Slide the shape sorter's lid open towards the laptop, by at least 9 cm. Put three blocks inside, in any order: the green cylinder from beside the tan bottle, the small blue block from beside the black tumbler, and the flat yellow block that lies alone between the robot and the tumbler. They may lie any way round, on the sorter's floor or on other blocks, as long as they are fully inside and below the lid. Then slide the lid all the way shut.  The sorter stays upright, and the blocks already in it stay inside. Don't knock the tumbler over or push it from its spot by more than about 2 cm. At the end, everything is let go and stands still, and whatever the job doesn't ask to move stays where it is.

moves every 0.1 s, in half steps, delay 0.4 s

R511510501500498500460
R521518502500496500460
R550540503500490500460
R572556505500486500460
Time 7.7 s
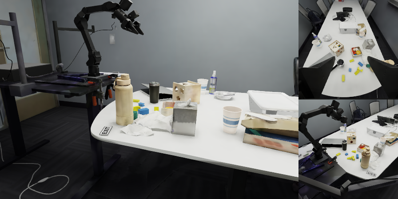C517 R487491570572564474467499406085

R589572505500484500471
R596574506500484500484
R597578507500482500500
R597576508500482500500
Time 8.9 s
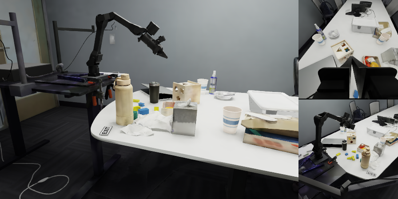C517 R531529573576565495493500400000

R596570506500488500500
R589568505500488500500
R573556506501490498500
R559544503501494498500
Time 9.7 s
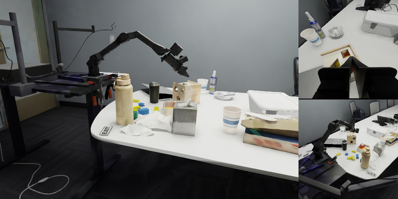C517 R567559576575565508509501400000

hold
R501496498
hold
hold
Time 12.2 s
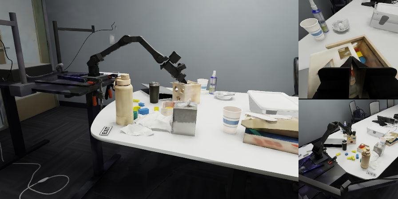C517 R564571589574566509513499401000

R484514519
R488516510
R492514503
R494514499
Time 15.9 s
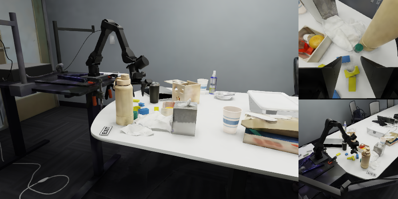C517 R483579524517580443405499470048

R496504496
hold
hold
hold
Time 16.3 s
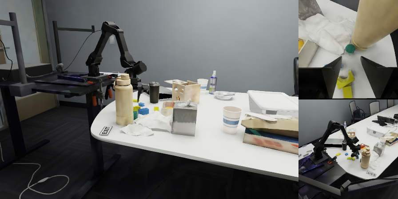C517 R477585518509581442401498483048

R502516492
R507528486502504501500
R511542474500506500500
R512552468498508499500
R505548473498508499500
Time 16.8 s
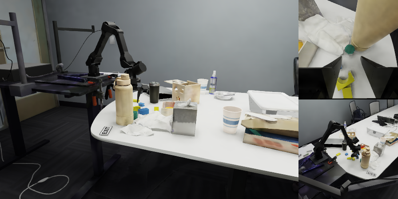C517 R477586518508581442401499484048

R504536479499506497500
R503524486501506498500
R504518488
R504508493500502500478
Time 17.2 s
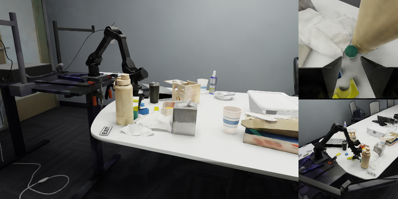C517 R478595513506581442401498487048

R502502496498500499478
R501498498498500499489
R500498500500500500493
R500500500500500500493
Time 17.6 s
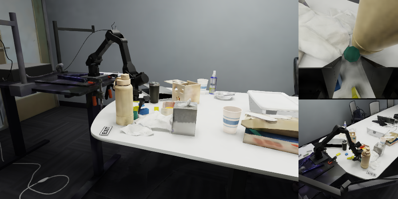C517 R479599511504581442400499491043

R501500498500500500493
R502500514500496500490
R503498529500492500490
R503500538500492500490
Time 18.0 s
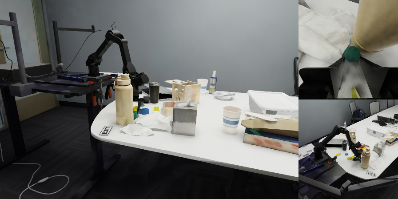C517 R479600511504581442400499491034

R503498533500492500504
R502498519
R500500504
R500500500500500500520
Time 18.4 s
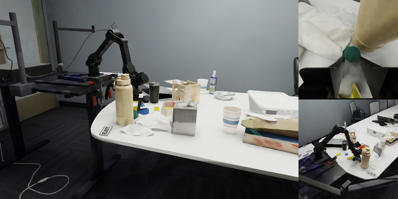C517 R479600514506581442401498488034

R500500500501500498520
R502502501501500498512
hold
hold
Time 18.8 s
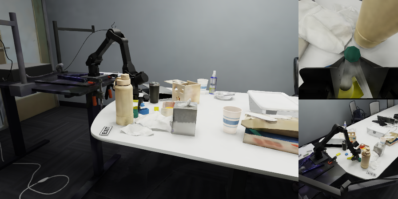C517 R479599517507581442401498485037

hold
hold
hold
R500496491
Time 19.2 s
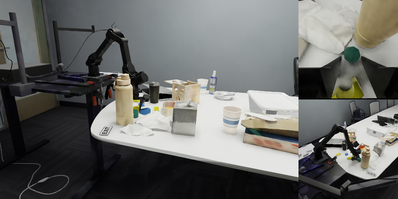C517 R479599517508581442401499485051

R502490483497500501500
R501492480
R504490484496500500500
R501494489
R499498497
hold
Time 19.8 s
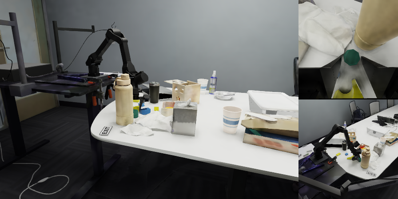C517 R480598515508581442401499485051

hold
R501502503501486498500
R499500502501472498500
R499500502500478500471
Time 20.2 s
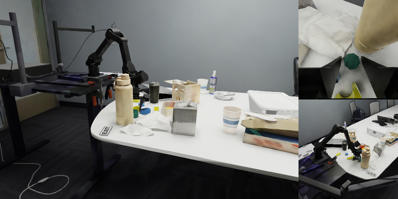C517 R480597513508580440401499485051

R502500501500494500471
R501500503500502500484
R500500500500500500490
R500500500500500500490
R500500500500500500490
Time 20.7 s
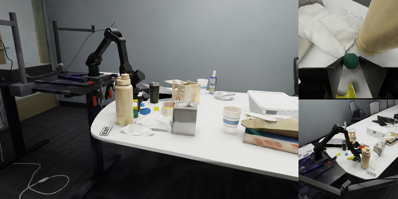C517 R480598513516580442404500473036

R500486504500496500490
R498472508500490500490
R502452519500482500490
R504438524498476499490
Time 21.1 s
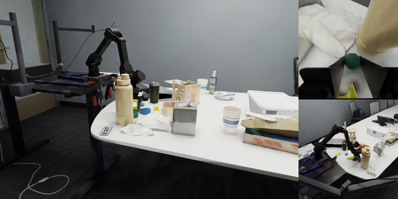C517 R480598513516580442404500474033

R529434539498464499490
R553440556498454499490
R581446574498446499490
R592450580498442499490
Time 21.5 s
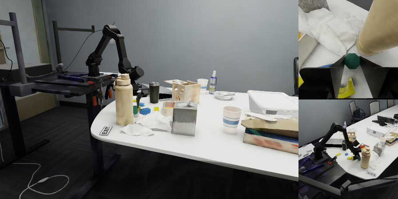C517 R480591516521580443406500466033

R597454583500442500490
R596452580498442499490
R595454577498446499490
R595454577498446499490
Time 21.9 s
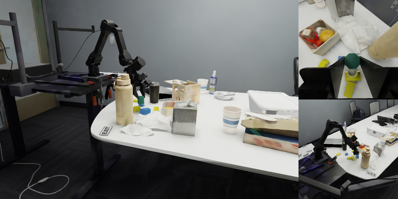C517 R492579527538579453422501438033

R597452578498448499490
R594456581501448498490
R592456580501448498490
R593454578498450499490
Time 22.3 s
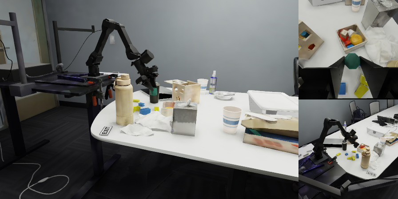C517 R511570543554579471452501412033

R593454578498452499490
R594454581498452499490
R591460577499454497490
R587470571499456497490
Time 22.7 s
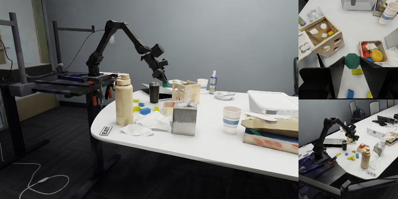C517 R530562559562578493486502401033

R574496553500464500490
R561516535500474500490
R538524517500484500490
R524518510500490500490
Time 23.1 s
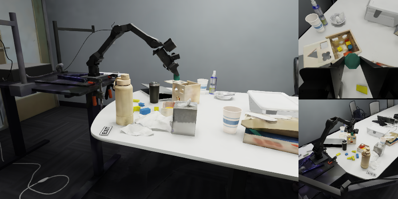C517 R551553576561577515523501403033

R512506504
R504500502
hold
hold
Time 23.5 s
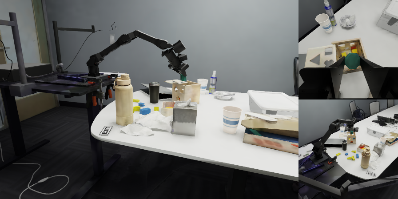C517 R559557581558578524535502406033

R500514500
R502530501
R501550503499500502490
R502562501498500504490
R502556501
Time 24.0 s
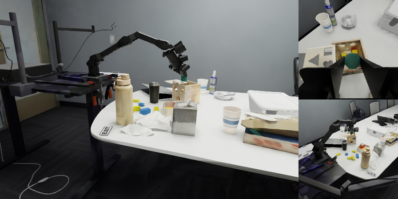C517 R560558581558578524536502407033

R502546501498498504490
R503530499
R500522500
R500510500
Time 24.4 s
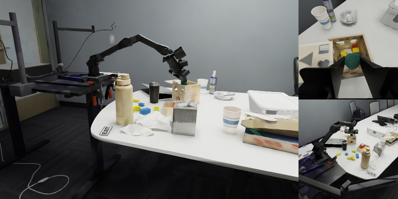C517 R560567581557579524537502407033

hold
R500498500498500499514
R500500500498500499511
R501500498500500500508
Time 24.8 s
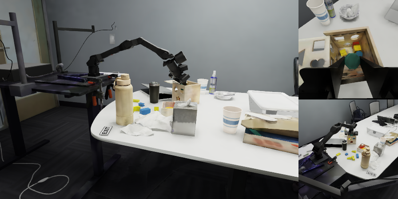C517 R560574581556579524538502407033

hold
hold
hold
hold
